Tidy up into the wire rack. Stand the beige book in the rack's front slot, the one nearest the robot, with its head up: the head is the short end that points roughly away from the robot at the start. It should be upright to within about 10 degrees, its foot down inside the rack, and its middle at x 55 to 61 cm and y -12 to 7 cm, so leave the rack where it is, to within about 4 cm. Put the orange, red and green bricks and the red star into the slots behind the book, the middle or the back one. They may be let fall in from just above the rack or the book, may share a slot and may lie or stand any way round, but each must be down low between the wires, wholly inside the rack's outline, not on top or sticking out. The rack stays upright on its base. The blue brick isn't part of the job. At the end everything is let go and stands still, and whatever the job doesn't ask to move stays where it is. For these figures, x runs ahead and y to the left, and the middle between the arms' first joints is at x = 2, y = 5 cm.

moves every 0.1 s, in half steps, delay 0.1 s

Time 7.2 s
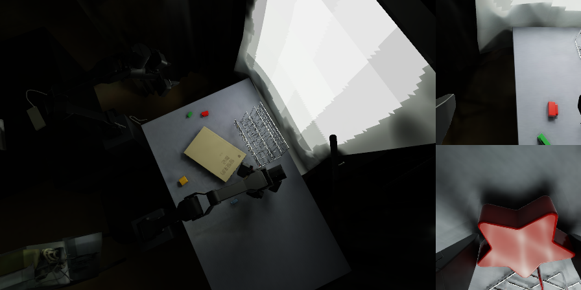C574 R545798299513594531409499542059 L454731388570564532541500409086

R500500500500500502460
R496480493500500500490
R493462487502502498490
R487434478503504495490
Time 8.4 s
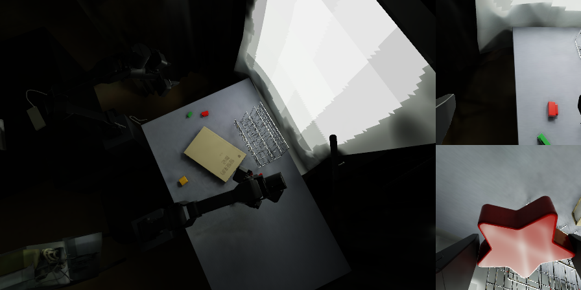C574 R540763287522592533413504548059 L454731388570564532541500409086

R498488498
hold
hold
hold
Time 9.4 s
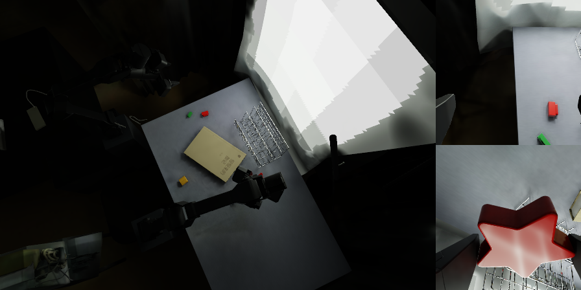C574 R540761287524591533411507544059 L454731388570564532541500409086

R510504516490476482490
R509504521490472480490
R509506523487468476490
R509506525484466473490
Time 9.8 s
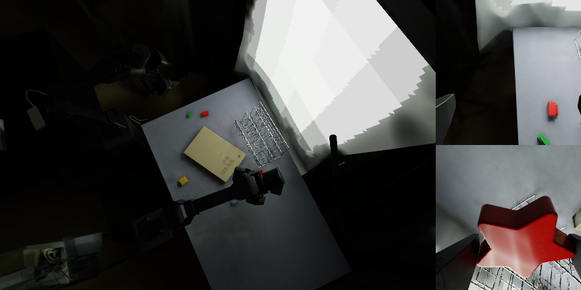C574 R542762291529590532406521526059 L454731388570564532541500409086

R510504527482464471490
R510504529479460470490
R509504531479458468490
R509504531476458466490
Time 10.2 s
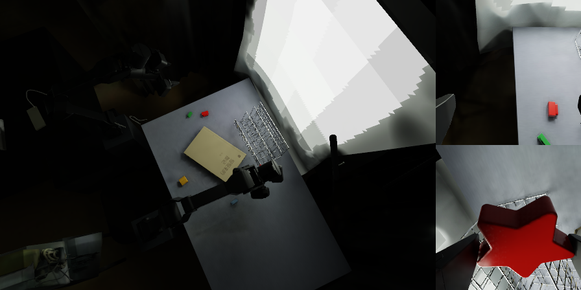C574 R544763296538587531409541497059 L454731388570564532541500409086

R507502533474456465490
R506498536474456463490
R503500534473456461490
R501500535471456461490
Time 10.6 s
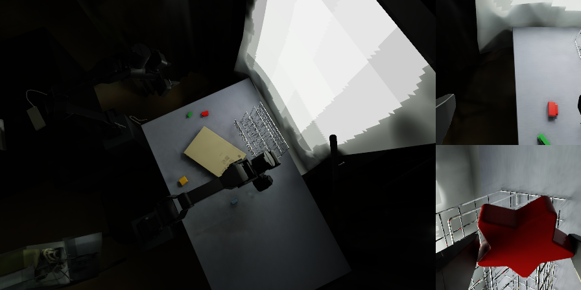C574 R545763303549581532428558461059 L454731388570564532541500409086

R500498537469458462490
R497494535469460460490
R493494536469460460490
R493494532467462462490
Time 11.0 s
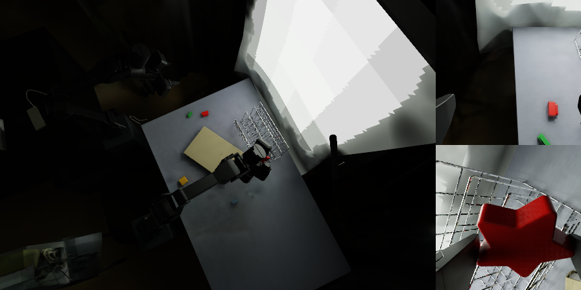C574 R545763311559573533462562432059 L454731388570564532541500409086

R493494532467464462490
R490492531467468462490
R488492529467470462490
R485492528470470464490
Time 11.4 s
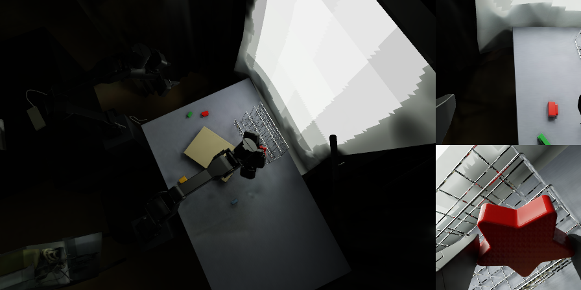C574 R543762317568564535497550414059 L454731388570564532541500409086

R486490521470474465490
R484490522473476467490
R486492519473480469490
R484494520476482472490
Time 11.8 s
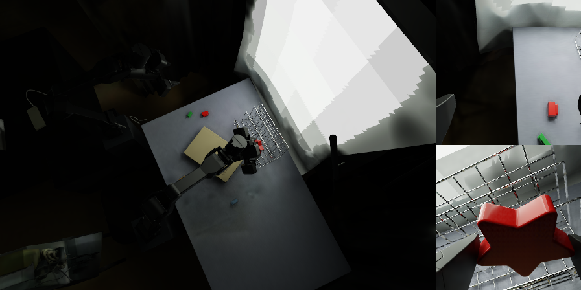C574 R540760322574555538525530408059 L454731388570564532541500409086

R486494513476484474490
R486492513479486478490
R488492511481488479490
R490492508486492483490
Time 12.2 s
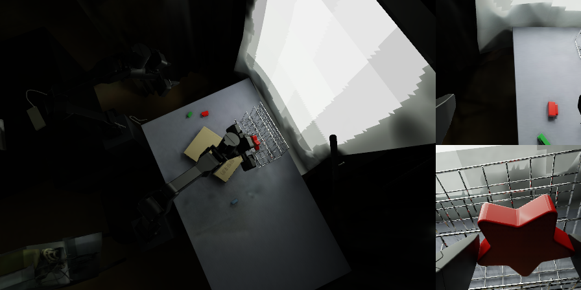C574 R537758326578548540540510409059 L454731388570564532541500409086

R493494506489494486490
R495496503492496491490
R496498501495498495490
hold
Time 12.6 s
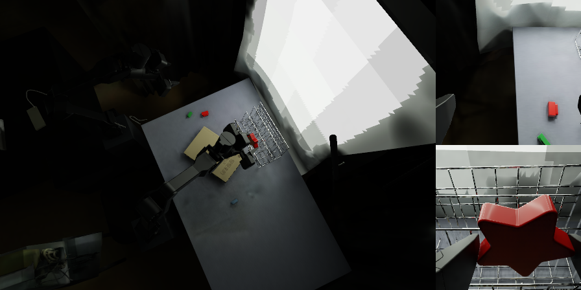C574 R536757327580544541545500411059 L454731388570564532541500409086

hold
hold
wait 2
R509498506
R519500512502500498490
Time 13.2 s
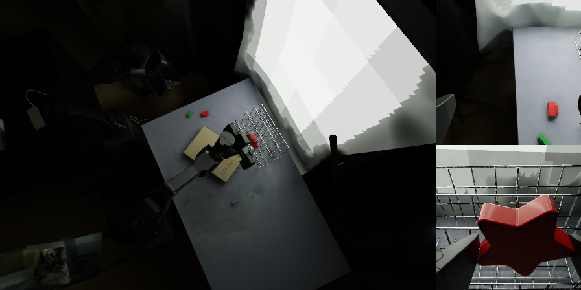C574 R536757327580544540545500411059 L454731388570564532541500409086

R525498513
R525502511501500496490
R523500513
R523500513
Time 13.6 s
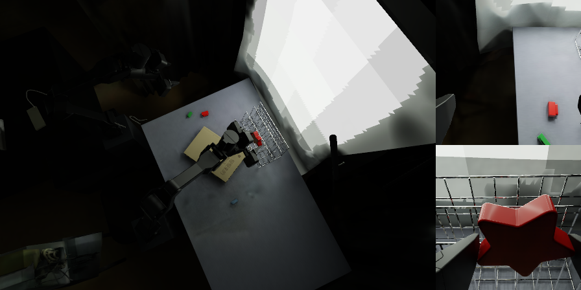C574 R540758329581542540545499411059 L454731388570564532541500409086

R514498509
R514498507502500498490
R516500507
R516500509
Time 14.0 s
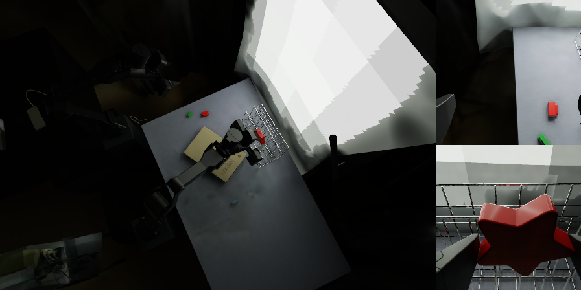C574 R543758331582541541545499411059 L454731388570564532541500409086

R516500507502500498490
R514500507
R513502505
R512500508500500498490
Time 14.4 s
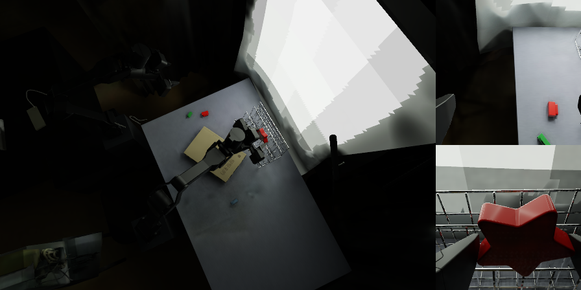C574 R546758333582540541545500411059 L454731388570564532541500409086

R509504506
R509504504
R509504504
R507504505
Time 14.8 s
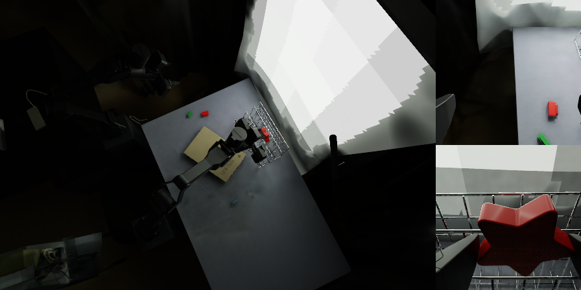C574 R548759334582539541545499411059 L454731388570564532541500409086

R507504505
R507504503
R505504505
R505506503
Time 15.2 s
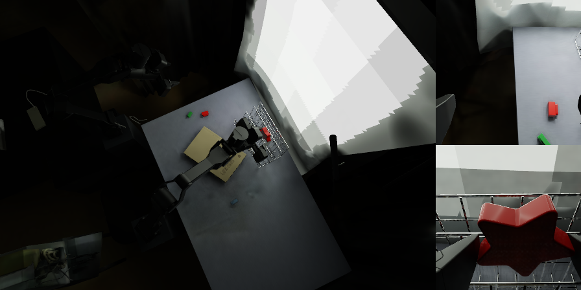C574 R549760334582539541545499411059 L454731388570564532541500409086

R506508501
R507506503
R507506503
R505506503502500498490
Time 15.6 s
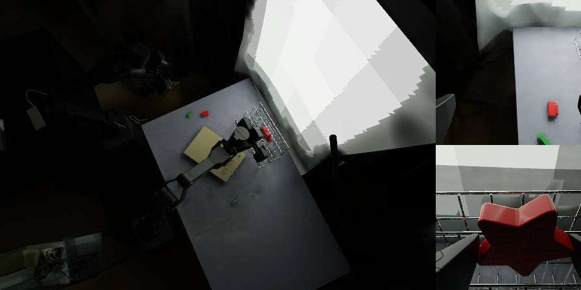C574 R550761335582539541545499411059 L454731388570564532541500409086

R502506502
R500502502
hold
hold
